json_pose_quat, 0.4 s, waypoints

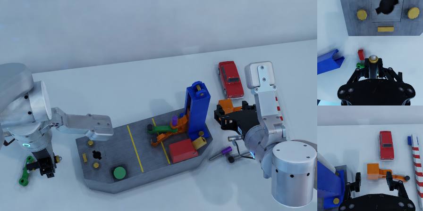R 567 -124 105, 83 4 -56, 5 -100 1, 50. L 516 273 65, 11 8 -99, -98 -14 -12, 16. Camera 193 86 731, 54 -7 -84, -13 -99 0
{"right": {"position": [0.567, -0.124, 0.105], "rotation": [0.008, -0.883, -0.024, -0.468], "gripper": 0.050}, "left": {"position": [0.516, 0.273, 0.065], "rotation": [0.066, -0.755, 0.652, -0.019], "gripper": 0.016}}

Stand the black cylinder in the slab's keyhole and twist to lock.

{"right": {"gripper": 0.049}, "left": {"position": [0.513, 0.253, 0.099], "rotation": [0.053, -0.802, 0.555, -0.216], "gripper": 0.000}}
